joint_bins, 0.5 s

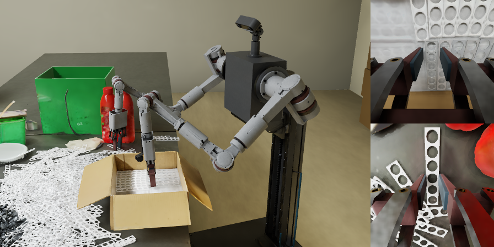R joints 151 -100 -87 -63 -17 121 63, 602 -246 16, 6 -11 -99, -91 -41 -1, 20. L joints -142 -82 129 -87 -46 124 -35, 566 275 76, -8 -1 -100, -23 -97 3, 28. Camera 941 1678 839, -32 -88 -34, -94 34 0

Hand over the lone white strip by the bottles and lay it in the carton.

128 128 128 128 128 128 128 54 118 126 126 136 125 132 130 93
